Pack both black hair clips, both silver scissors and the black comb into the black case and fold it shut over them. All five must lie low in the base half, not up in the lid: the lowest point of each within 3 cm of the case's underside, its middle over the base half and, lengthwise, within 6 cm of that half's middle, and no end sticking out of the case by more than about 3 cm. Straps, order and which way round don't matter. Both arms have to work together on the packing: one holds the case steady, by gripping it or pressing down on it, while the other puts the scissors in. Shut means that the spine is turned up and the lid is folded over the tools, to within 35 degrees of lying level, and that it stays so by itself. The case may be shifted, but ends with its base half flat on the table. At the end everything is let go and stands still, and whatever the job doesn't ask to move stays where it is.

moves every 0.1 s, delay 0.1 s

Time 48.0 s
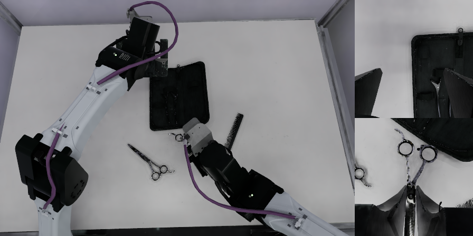C573 R511672281451563561577497564012 L476667345500578563600500499087

R492481504505496507490 L507509499501497502500
R491481504504496507490 L506508499501497502500
R491481504505496507490 L504504500502497502500
R491480504505496507490 L503503499502497502500
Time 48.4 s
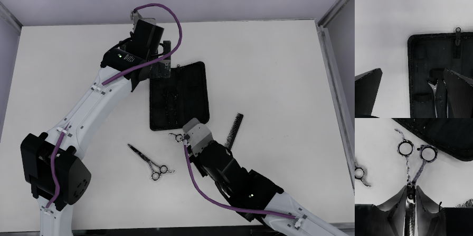C573 R511672281452563561576497564012 L478669345500578563600500500087

R491480504505496507490 L501502500501497502500
R491480504505496507490 L500503499501497502500
R491480504505496507490 L500503499501497502500
R491480504505496507490 L500503498501497502500
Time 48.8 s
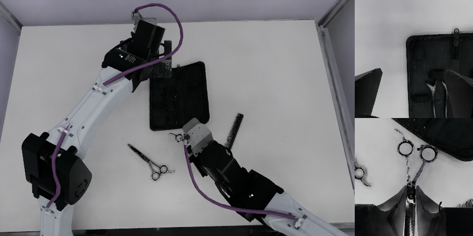C573 R511672281451563561576497564012 L479669345500578563600500500087

R492482504504496507490 L500503498501497502500
R494487503503497505490 L500503498501497503500
R497494502501498503490 L500503498500497503500
R498499501 L500503498500498503500
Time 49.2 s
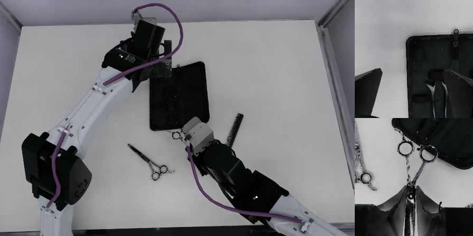C573 R509667281446558562575499566012 L479669346500577563600500500087

L500503498500498502500
L499504496500498503500
L499504496500498503500
L499504496500498503500
L497516497495498503460
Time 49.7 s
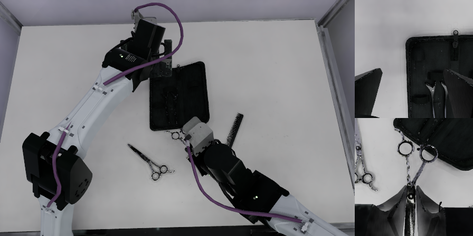C573 R509667281446557561574499567012 L479669346500577564600500500087

L495529499490498503460
L494540500486498503460
L491544497483498503486
L491538491483499502491
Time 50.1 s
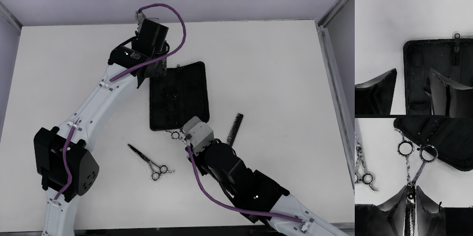C573 R509667281445557561574500567012 L480675348499580560600501500041

L490529490487498501500
L492520490492499500500
L496515490495499500500
L497516491496499500500
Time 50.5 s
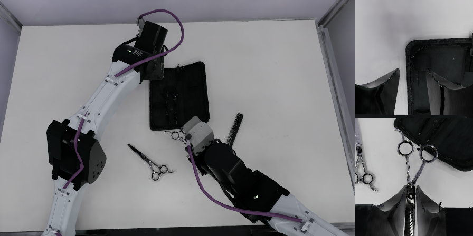C573 R509667281445557561574500567012 L478683348498585552600502501036

L497516492496499500500
L498514494
L499512495
L498515494
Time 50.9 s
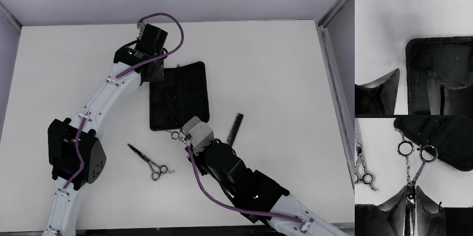C573 R509667281445557561574500567012 L478686347498586551600502500036

L498517494497499500500
L498517494497499500500
L498514494
L498512494
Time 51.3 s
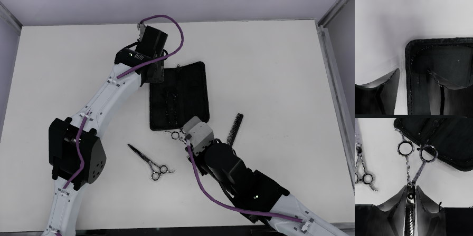C573 R509667281445557561574500567012 L478688347498586552600502500036

L497512493497499500500
L497511493497499501500
L497511493497499501500
L497511493497499501500
L496511493497499501500
L496511493497499501500
L496511493496499501500
L496511493496499501500
L497511493497499501500
L497511493497499501500
L497511493497499501500
L496511493497499501500
L496515493496499501500
L496520493497499501500
L497520493497499501500
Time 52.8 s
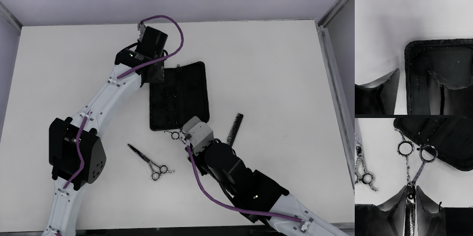C573 R509667281445557561574500567012 L478688348499585552600501500036

L497519493496499501500
L497519493496499501500
L496519493496499501500
L497519493496499501464
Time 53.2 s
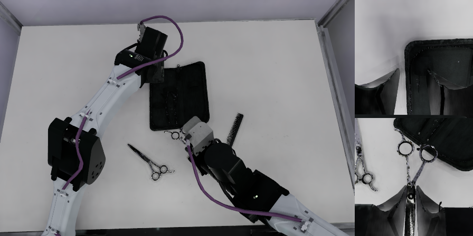C573 R509667281445557561574500567012 L478688348499585553600501500036

L497519493496499501464
L495519492496499502476
L496520491495499502500
L496520491495499502500
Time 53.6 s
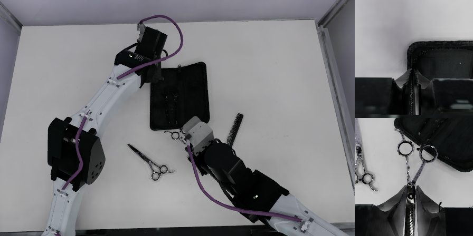C573 R509667281445557561574500567012 L478688348499584553600501501002

L496520491495499502500
L495510491495499502499
L495500491495499502499
L495500491495499502499
L496500491495499502499
L496500491495499501499
L496500491495499501499
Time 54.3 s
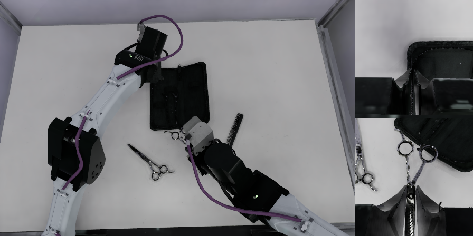C573 R509667281445557561574500567012 L478688348499585553600501501002

L495501491495500502499
L496501491495500502499
L497500491495500502499
L496500491495500501499
L496500491495500502499
L496501491495500501499
L497500491495500501499
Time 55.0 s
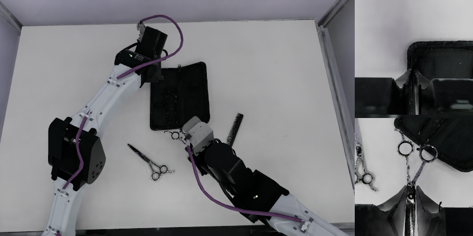C573 R509667281445557561574500567012 L478688348499585553600501501002

L497501491495500502499
L497501491495500502499
L497493491495500501499
L496485491495500501499
L496477491496500501499
L498470493497500501499
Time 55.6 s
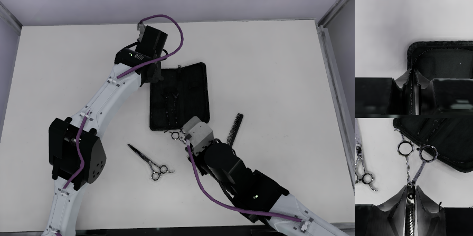C573 R509667281445557561574500567012 L478687347498586551600502502002

L498472492498498500499
L497477490499496500499
L494486482499491500499
L491487476499488500499
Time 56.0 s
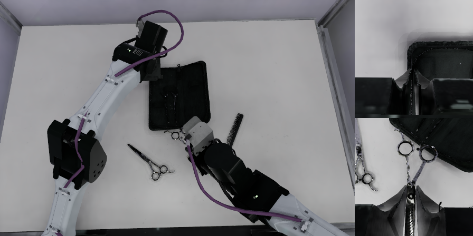C573 R509667281445557561574500567012 L477684346497587549600502503002

L488481472501483500499
L490470470504481499498
L491470467505479499499
L492470468506477499499
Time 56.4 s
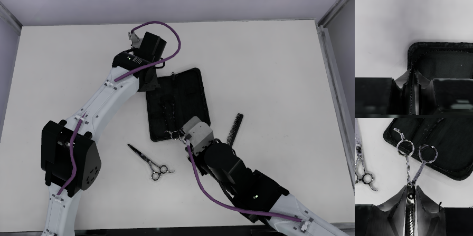C573 R509667281445557561574500567012 L473688337488589543598505517002

L492471469507476499499
L492471471508475499499
L490472470508475499499
L490471470508475499499
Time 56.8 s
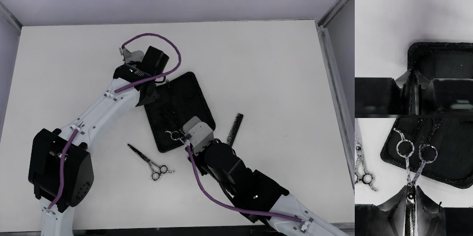C573 R509667281445557561574500567012 L471688325478589540593506537002

L488472469507474499499
L487473467506474500499
L486475465505474500499
L485477464504475501499
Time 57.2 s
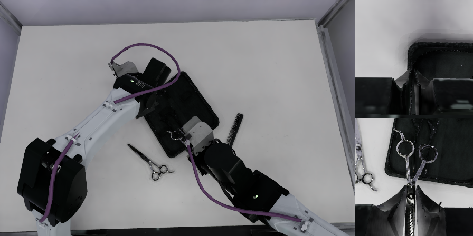C573 R509667281445557561574500567012 L470686316470588536582504556002

L485477466504477501499
L486477470504479502499
L487478475504483502499
L488478479504486502499
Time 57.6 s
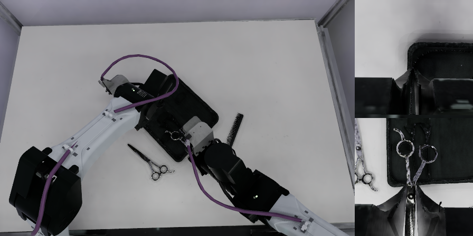C573 R509667281445557561574500567012 L468686307464588530569504572002

L490482487504491502499
L492485494503494502499
L495489500503497503499
L496493502503498503499
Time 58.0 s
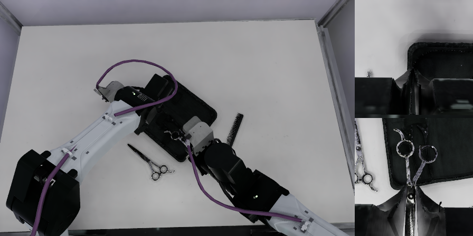C573 R509667281445557561574500567012 L467686304461588527563503578002

L495493502503499503499
L496497503503499503499
L496500503502499503499
L495503503502499503499
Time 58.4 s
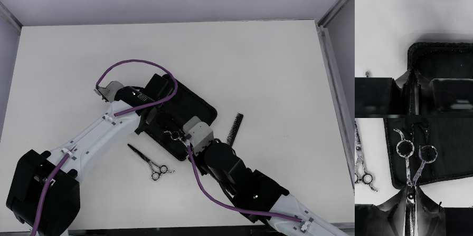C573 R509667281445557561574500567012 L467686305462588528562502578002

L494503501501499504499
L494503501501499504499
L494505500501499504499
L494507500501499504499
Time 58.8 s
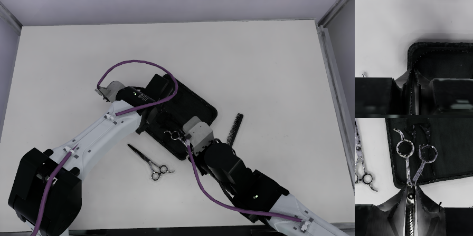C573 R509667281445557561574500567012 L467687306462588528562502578002

L493506500502499504499
L493505500501499504499
L493503500501499504499
L493503500501499504499
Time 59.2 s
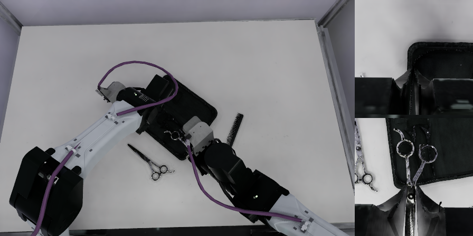C573 R509667281445557561574500567012 L467688306462588528562502578002

L493503500501499504499
L493503500501499504499
L493503500501499504499
L493503499501499504499
L493503500501499504499
L494503500501499503499
L494503499501499503499
L494503500501499503499
L494503500501499503499
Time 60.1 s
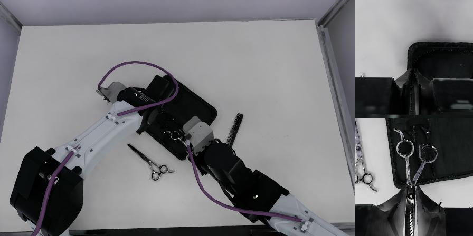C573 R509667281445557561574500567012 L467688306461588529562502578002

L494503499501499503499
L494503499
L497503500500500501499
L500504500500500500499
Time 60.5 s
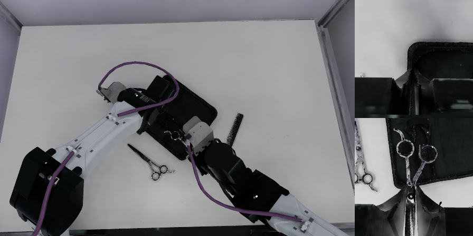C573 R509667281445557561574500567012 L468688306461587529563502578002

L500503500499500500526
L500503500499500500526
L500503500497500497523
L507503507497501491500
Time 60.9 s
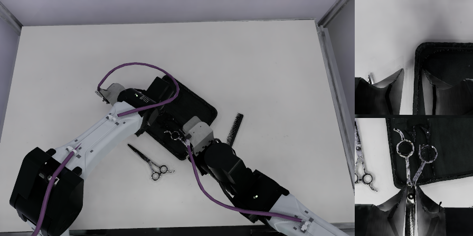C573 R509667281445557561574500567012 L466688304458587527562506578025

L509503506493501486500
L511504506490502482500
R497503505 L512503505486502479500
R493505510500501500490 L513503504485503477500
